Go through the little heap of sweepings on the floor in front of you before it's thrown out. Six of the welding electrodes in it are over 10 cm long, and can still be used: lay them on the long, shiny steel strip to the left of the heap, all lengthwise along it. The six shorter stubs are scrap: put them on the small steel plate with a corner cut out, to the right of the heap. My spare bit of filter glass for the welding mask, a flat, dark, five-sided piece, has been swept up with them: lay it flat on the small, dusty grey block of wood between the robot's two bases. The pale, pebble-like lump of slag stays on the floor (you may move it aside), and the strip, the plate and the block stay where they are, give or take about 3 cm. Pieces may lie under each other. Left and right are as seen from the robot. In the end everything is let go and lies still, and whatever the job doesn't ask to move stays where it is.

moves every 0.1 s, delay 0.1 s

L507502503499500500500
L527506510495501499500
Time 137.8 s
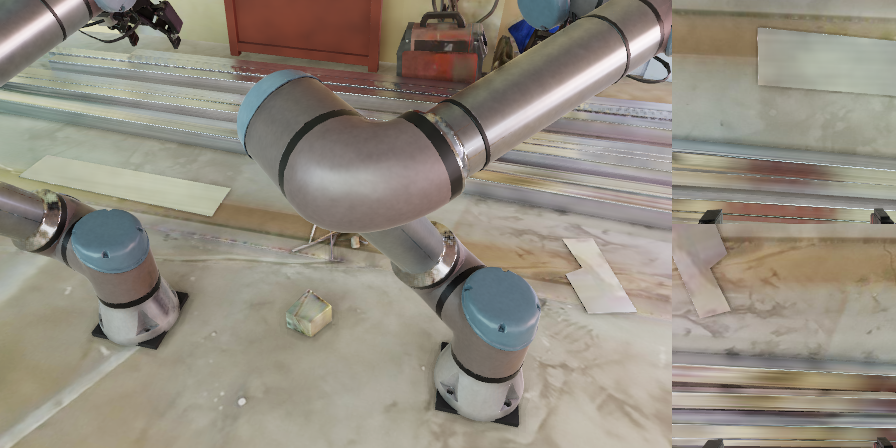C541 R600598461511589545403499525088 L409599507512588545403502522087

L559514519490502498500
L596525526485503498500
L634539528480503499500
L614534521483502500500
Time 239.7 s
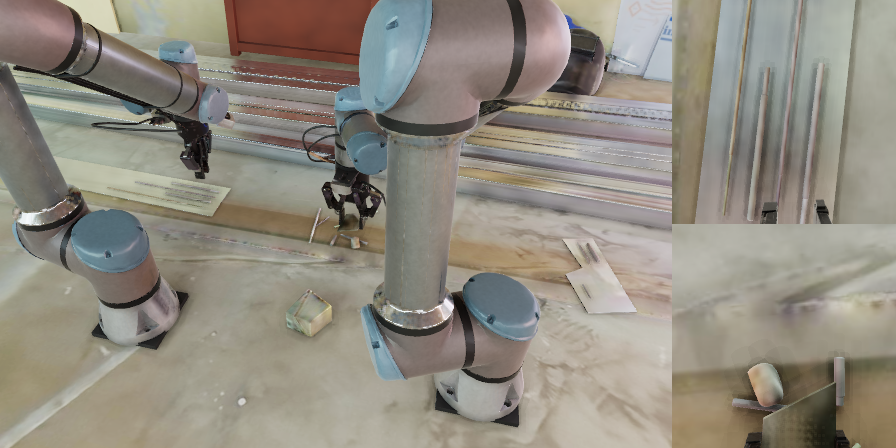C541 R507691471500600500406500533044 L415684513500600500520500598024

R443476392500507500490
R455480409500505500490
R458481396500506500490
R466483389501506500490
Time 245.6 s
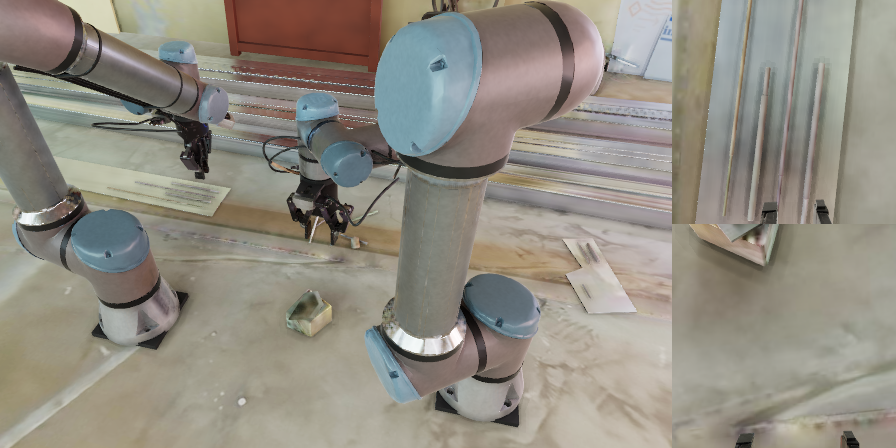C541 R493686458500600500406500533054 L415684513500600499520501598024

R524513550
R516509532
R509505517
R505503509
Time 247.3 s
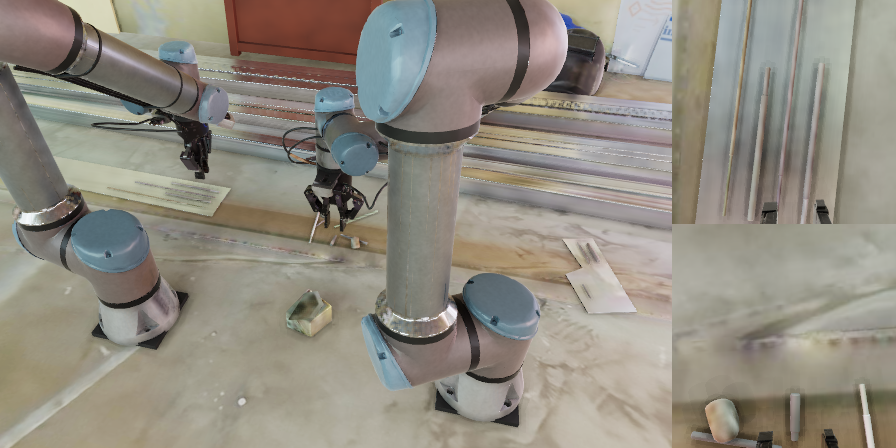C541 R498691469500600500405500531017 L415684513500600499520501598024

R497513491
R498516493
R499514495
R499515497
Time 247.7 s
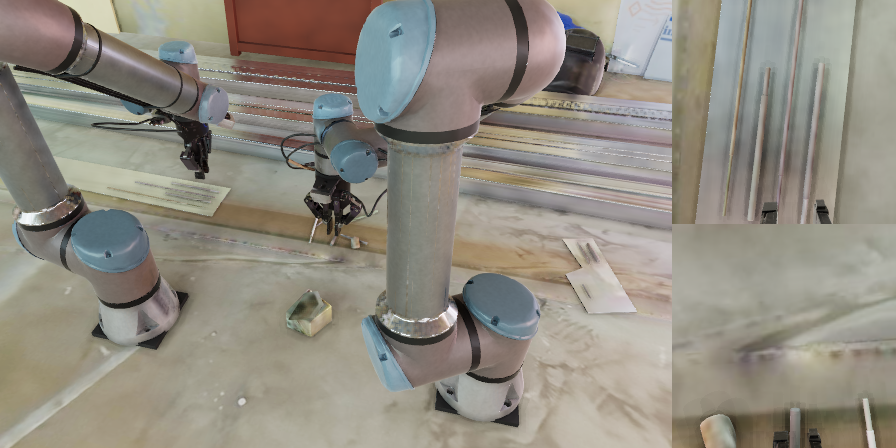C541 R498694467500600500405500531013 L415684513500600499520501598024

R500515497
R500514498
R500513498
R500511498
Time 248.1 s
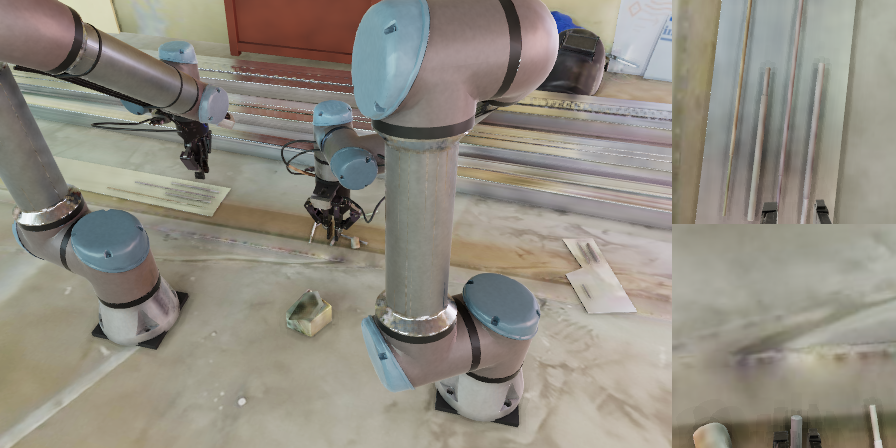C541 R498697467500600500405500531013 L415684513500600499520501598024

R500508498
R500506498
R500504498
R500503498
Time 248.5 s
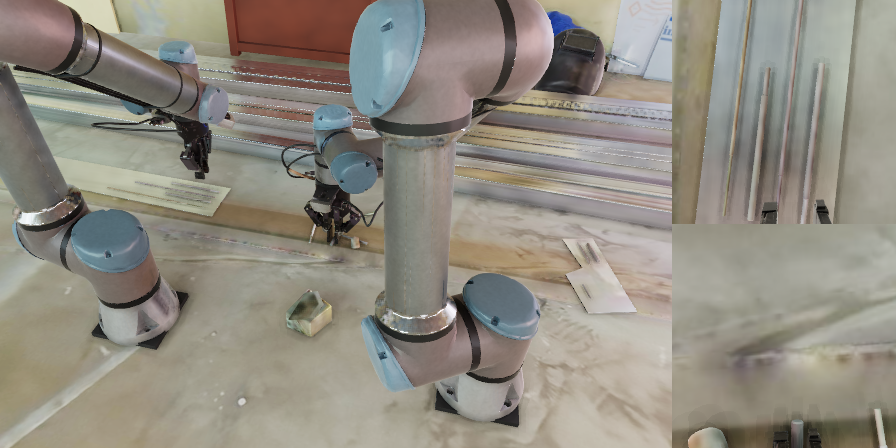C541 R498698467500600500405500531013 L415684513500600499520500598024

R500502498500500500487
R500501498500500500487
R500501498500500500487
hold
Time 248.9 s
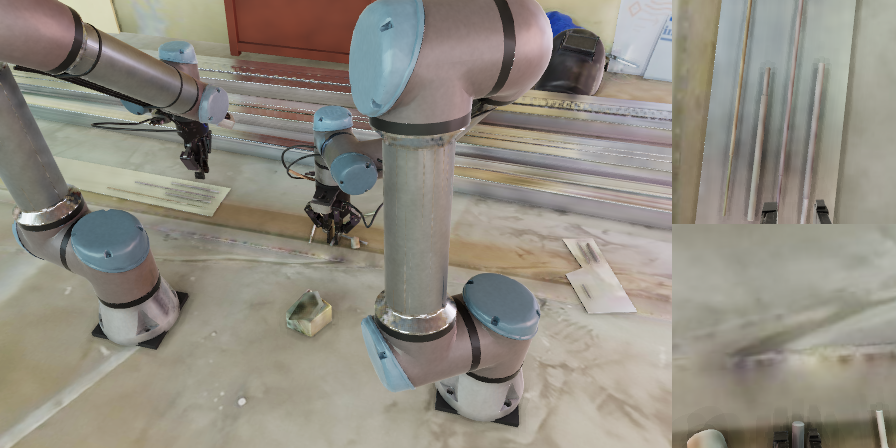C541 R498699467500600500405500531007 L415684513500600500520500598024

R499500499500500500493
R499500499500500500494
R500497499499500500494
R500494499499500500494
R500488499
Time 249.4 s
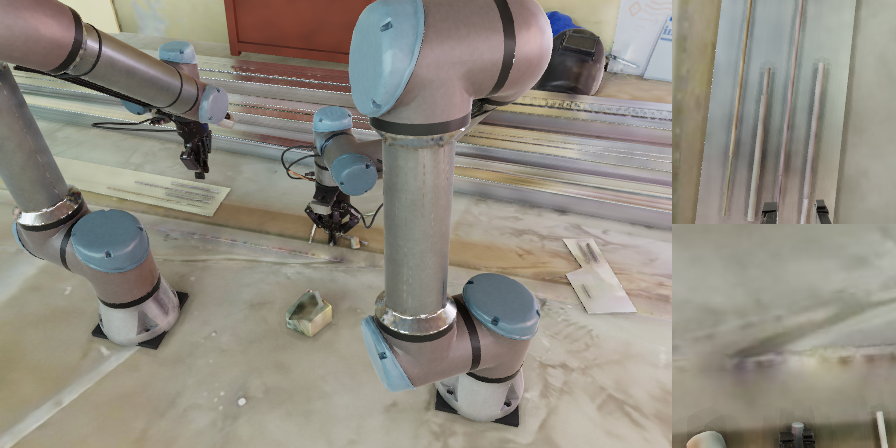C541 R498699466500600500405500531006 L415684513500600500520500598024

R500483501
R499478502
R499476502
R499480502
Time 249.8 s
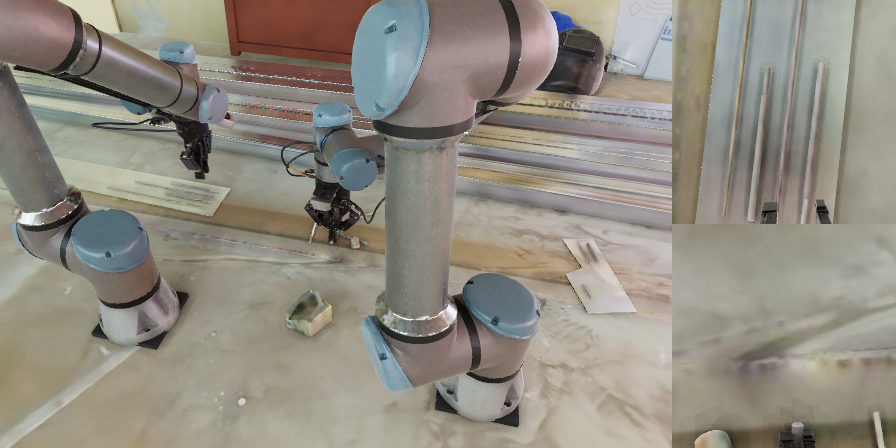C541 R498695466500600499405500531006 L415684513500600500520500598024

R500485502
R500491502
R500494502
R500496502
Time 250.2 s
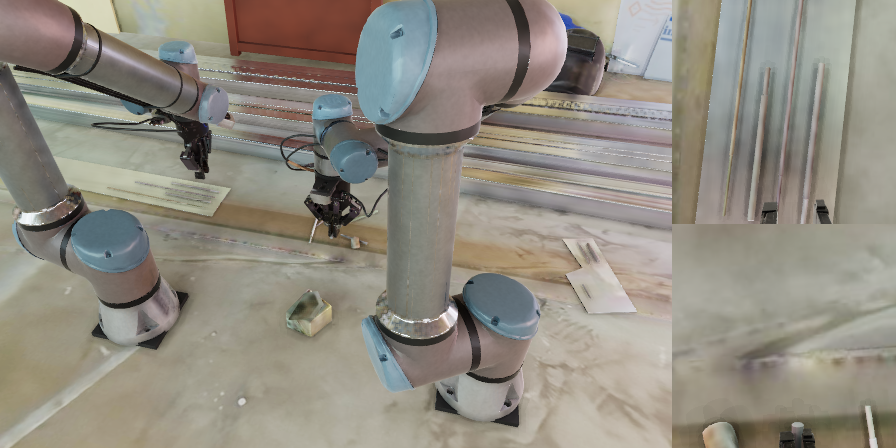C541 R498692466500600499405500531006 L415684513500600500520500598024

R499497502
R500498502
R500498501
hold
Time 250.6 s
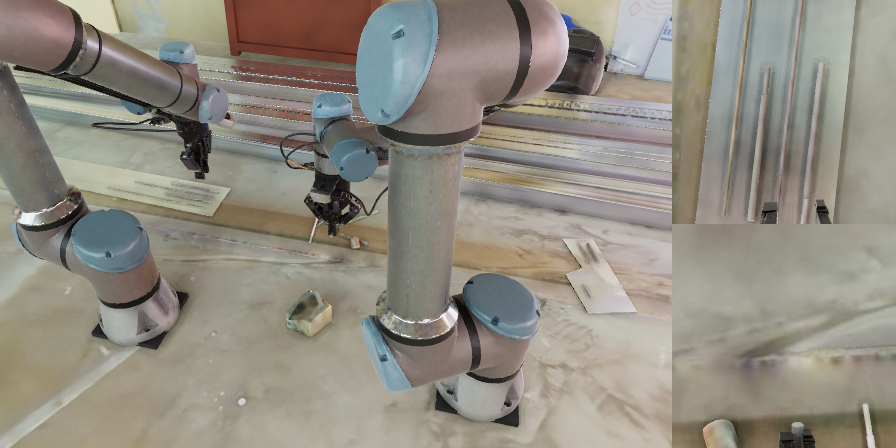C541 R498692466500600500405500531006 L415684513500600500520500598024

hold
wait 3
R503501501500501500494
R511501506500505500494
R525501512500512500494
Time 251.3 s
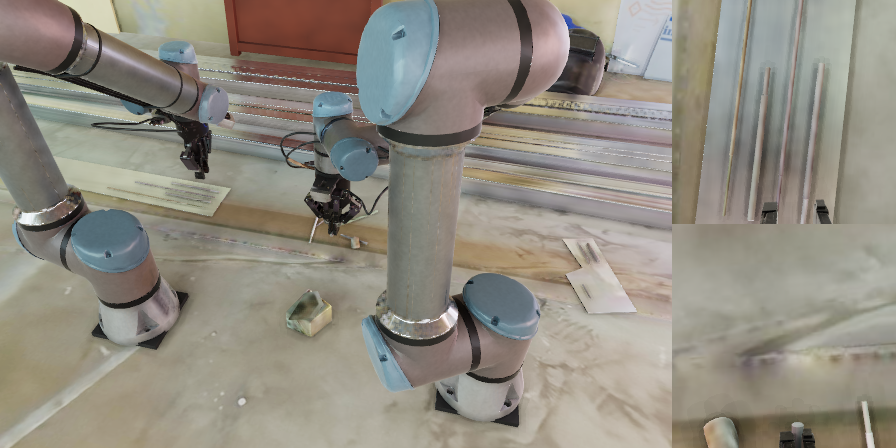C541 R498691467500600500405500532006 L415684513500600500520500598024

R542501519500521500494
R561501525500530500494
R580501529500539500494
R598501530500547500494
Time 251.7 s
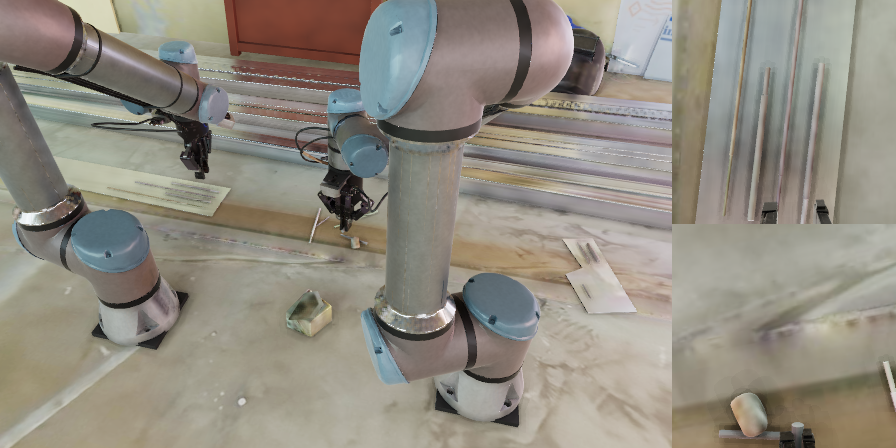C541 R509691472500600500413500549006 L415684513500600500520500598024

R614502528500555500494
R628502522500561500494
R601502514500549500494
R609502506500552500494
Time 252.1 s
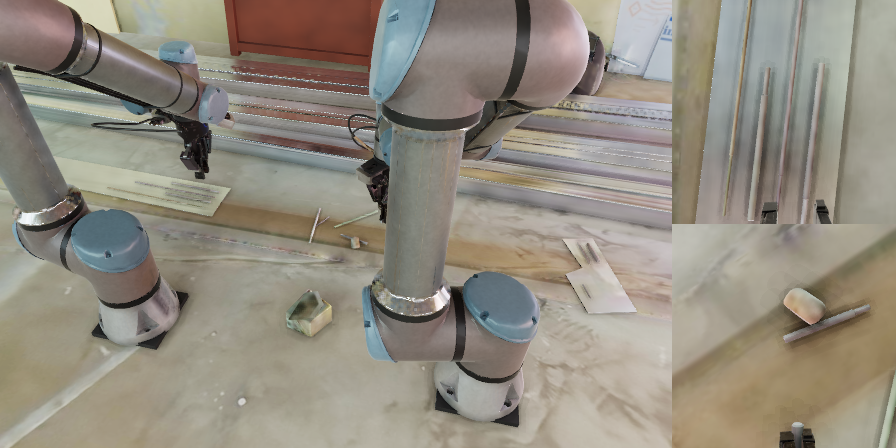C541 R537692479500600500443500582006 L415684513500600500520500598024

R616502497500556500494
R631502487500564500494
R605502486500552500494
R610502476500557500494
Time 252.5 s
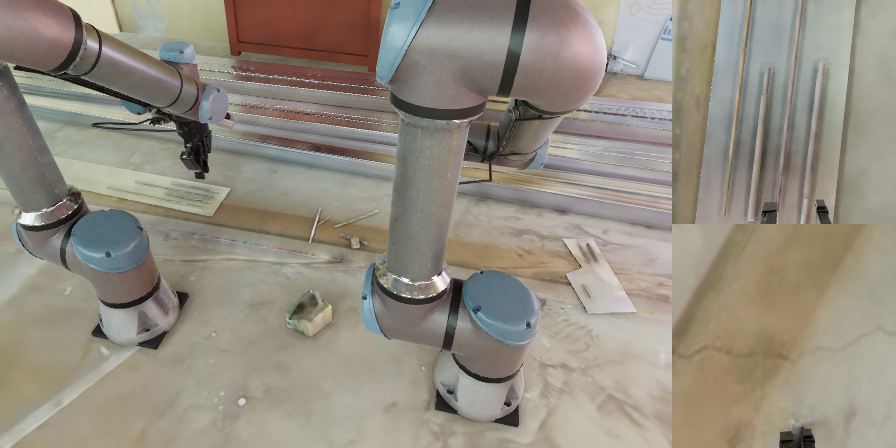C541 R564692478500600500487500599006 L415684513500600500520500598024

R613502465500560500494
R621503452500567500494
R595502458500553500494
R595503449500556500494
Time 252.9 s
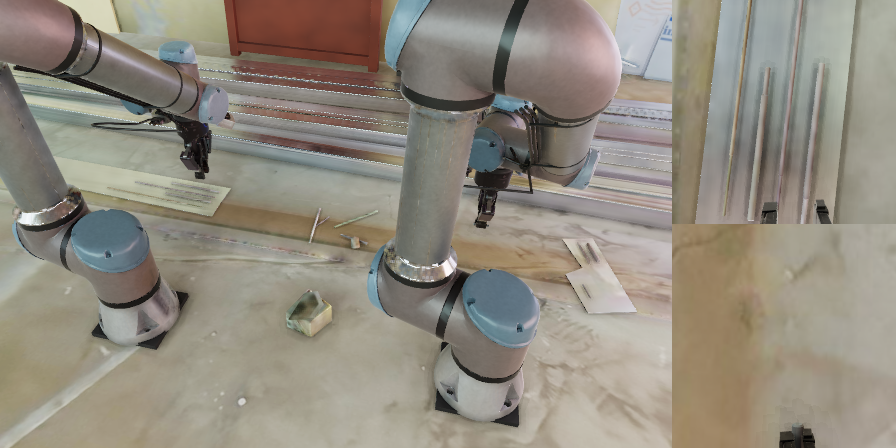C541 R591692470500600500536500593006 L415684513500600500520500598024

R591503441500557500494
R592503431500561500494
R589503423500563500494
R581503420500561500494
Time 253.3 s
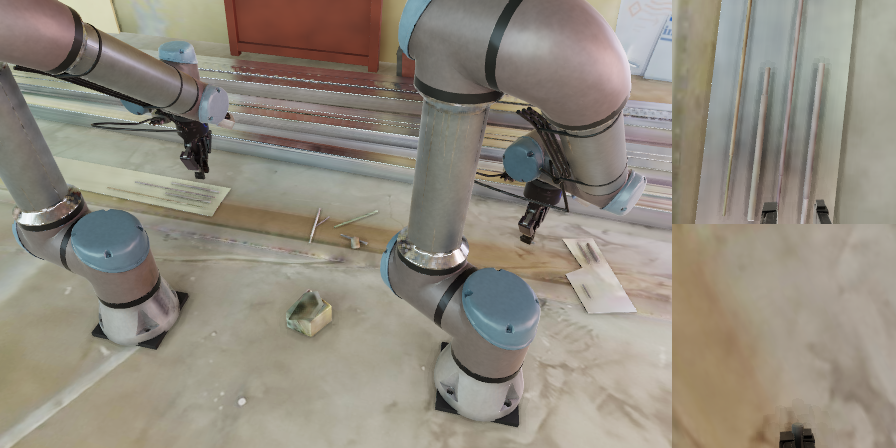C541 R614693455500600500575500566006 L415684513500600500520500598024

R570503421500557500494
R557503426500551500494
R545503435500544500494
R534503446500535500494
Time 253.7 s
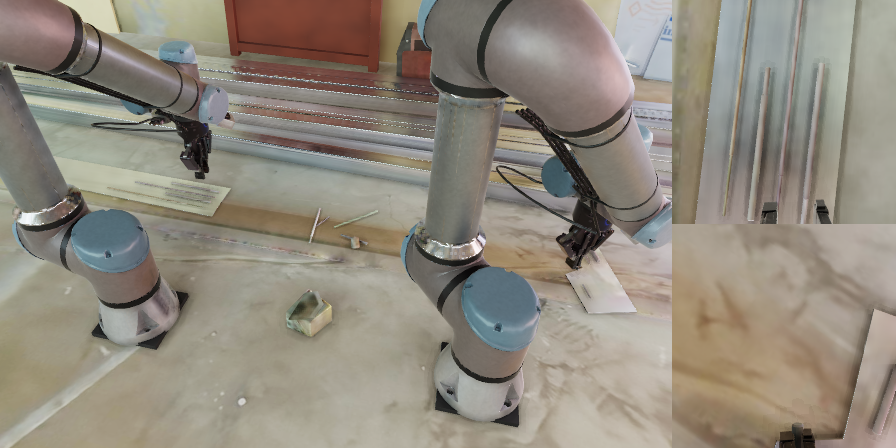C541 R630693437500600500597500526006 L415684513500600500520500598024

R523502461500526500494
R514502475500516500494
R507501485500510500494
R503501492500505500494
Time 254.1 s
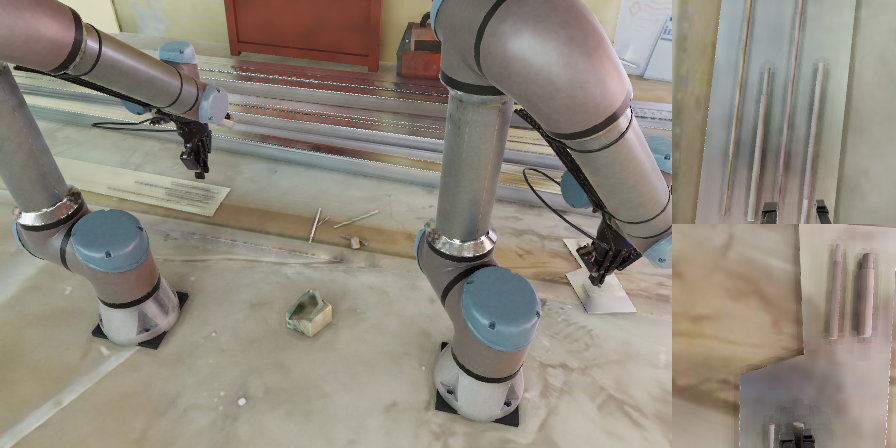C541 R636694428500600500600500506006 L415684513500600500520500598024

R501501496
R500501498
hold
hold
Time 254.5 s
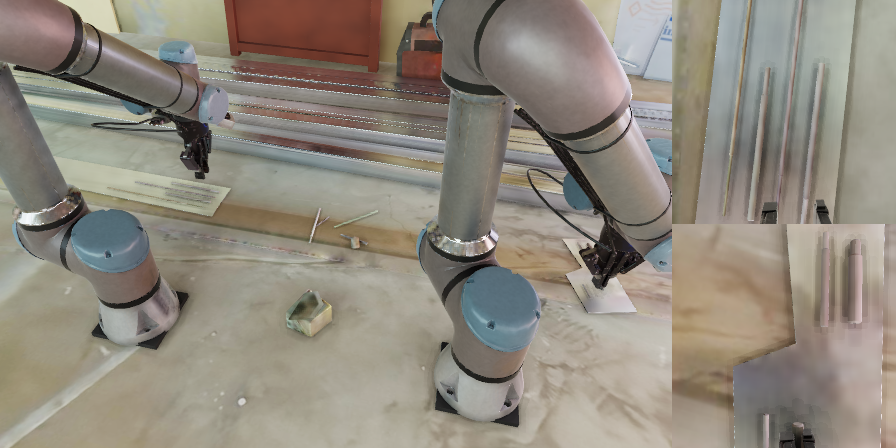C541 R636694427500600500600500503006 L415684513500600500519500598024

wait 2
L502500501
L509499503500498500500
L519499505500496500500
L533500508500493500500
L547500509500490500500
L561501510500488500500
L574501509500485500500
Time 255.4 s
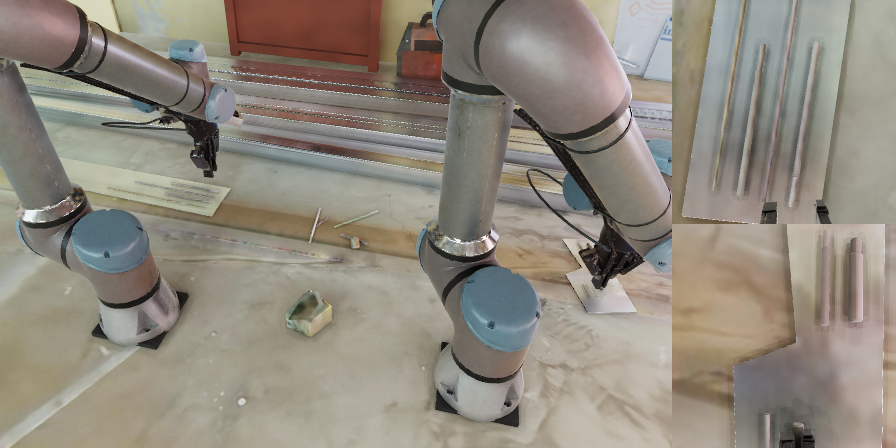C541 R636694427500600500600500503006 L423683515500600500513500599024

L586502507500483500500
L597502503500481500500
L605503497500480500500
L612505490500479500500
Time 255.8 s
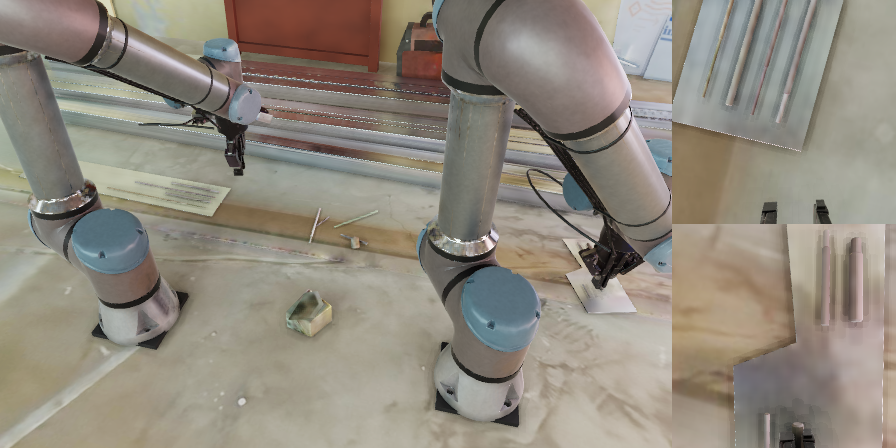C541 R636694427500600500600500503006 L444684517500600500499500600024

L616506483500478500500
L618507475500478500500
L618508468500478500500
L615509461500478500500
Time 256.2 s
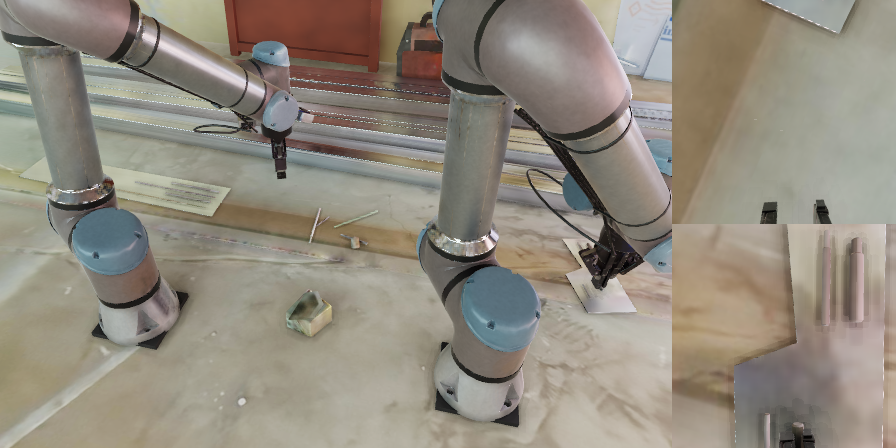C541 R636694427500600500600500503006 L472685513500600500480500598024

L609510456500479500500
L602510452500480500500
L592510451500482500500
L581510452499484500500
